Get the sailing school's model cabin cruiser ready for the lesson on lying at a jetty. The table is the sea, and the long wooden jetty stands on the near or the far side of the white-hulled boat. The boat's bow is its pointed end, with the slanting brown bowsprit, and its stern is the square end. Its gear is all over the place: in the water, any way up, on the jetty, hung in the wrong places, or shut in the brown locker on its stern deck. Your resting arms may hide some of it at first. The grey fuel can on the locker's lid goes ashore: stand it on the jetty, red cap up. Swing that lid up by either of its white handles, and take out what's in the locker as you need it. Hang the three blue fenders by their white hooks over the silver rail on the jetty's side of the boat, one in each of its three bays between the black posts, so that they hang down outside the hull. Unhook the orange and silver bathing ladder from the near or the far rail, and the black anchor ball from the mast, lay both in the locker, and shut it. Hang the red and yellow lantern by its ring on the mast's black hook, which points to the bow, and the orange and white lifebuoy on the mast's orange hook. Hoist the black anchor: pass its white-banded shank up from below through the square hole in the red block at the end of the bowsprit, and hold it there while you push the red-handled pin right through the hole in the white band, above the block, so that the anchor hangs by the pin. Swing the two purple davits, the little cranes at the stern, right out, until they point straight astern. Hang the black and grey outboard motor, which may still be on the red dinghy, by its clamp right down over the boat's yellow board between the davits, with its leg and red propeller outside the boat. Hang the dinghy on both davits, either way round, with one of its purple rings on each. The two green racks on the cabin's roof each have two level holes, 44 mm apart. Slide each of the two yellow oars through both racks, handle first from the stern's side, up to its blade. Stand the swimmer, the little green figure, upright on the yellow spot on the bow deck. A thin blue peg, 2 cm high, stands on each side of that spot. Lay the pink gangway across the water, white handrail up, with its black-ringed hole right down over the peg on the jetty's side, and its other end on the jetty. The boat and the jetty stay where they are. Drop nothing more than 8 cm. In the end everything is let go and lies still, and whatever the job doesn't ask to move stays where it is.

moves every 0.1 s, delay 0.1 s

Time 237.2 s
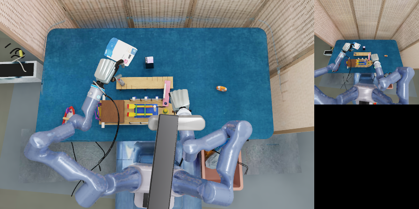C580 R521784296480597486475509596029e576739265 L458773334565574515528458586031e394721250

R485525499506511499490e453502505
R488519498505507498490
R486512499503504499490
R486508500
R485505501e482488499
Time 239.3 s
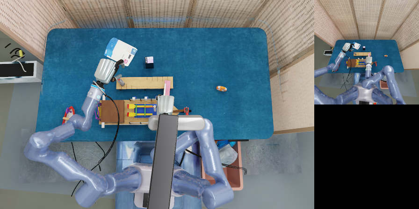C580 R507799296479598497490501600045e548739266 L458773334565574515528458586031e394721250

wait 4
R503488500
R506477501
R513473505499501502500
R519474507497501504500e530466499
R528487511496503507500e543470498
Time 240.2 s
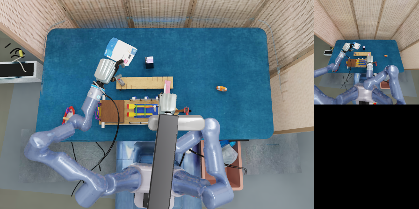C580 R511788297476597495490503600045e556733266 L458773334565574515528458586031e394721250

R533499512495504508500
R536506512494504507500
R533506513496505506500
R532509513498506506500
R533510512498505505500
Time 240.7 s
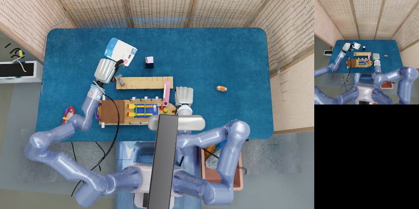C580 R528789304464593491497509600045e578728263 L458773334565574515528458586031e394721250

R521507507498503502500
R520508507500504501500
R525512510500505502500
R534516511500507501500
R520509507500504501500
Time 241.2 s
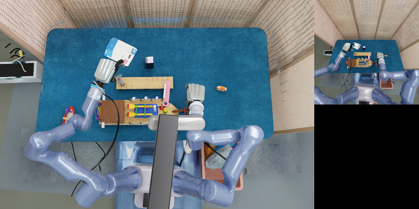C580 R541795309460591494505509599045e591731258 L458773334565574515528458586031e394721250

R520511506500504501500
R526514509502505501500
R533518510501507500500
R519511506501504500500e508503495
R519512506501504500500
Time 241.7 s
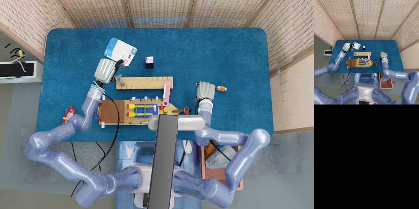C580 R552800313459591499514508599045e598735254 L458773334565574515528458586031e394721250

R525516508502504499500
R532520509502506499500
R518513505501503500500
R518513505501503500500
R524517508503504500500
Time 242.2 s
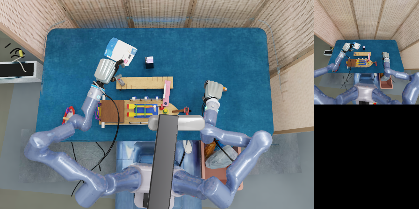C580 R562806317459591504519504598045e602738251 L458773334565574515528458586031e394721250

R531522508502505499500
R517514504
R517514504502502500500
R523518508503503501500
R531523507502504500500
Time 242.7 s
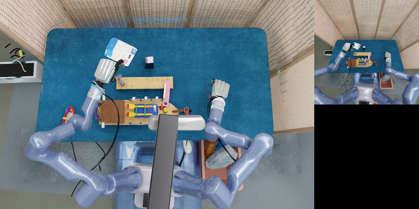C580 R574814321460591511525500597045e606744247 L458773334565574515528458586031e394721250

R517514504
R517515504501500501500
R523518508502500502500
R531523507502502501500
R516514503
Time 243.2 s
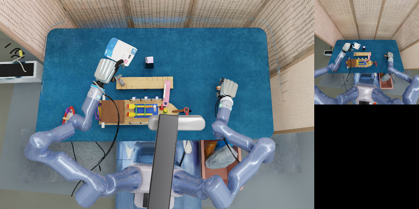C580 R588823326458589517529496596045e610749241 L458773334565574515528458586031e394721250

R514513503500499501500
R517514506501499502500
R520515504500500501500
R513513502500499502500
R511510502
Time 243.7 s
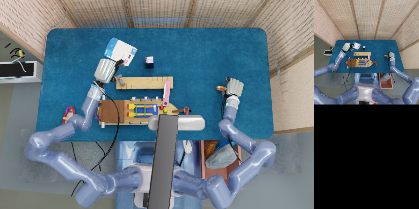C580 R595828328456588518529495596045e612752238 L458773334565574515528458586031e394721250

R507507500
R505506501500499501500
R505507501
R508506500
R505505501500499501500
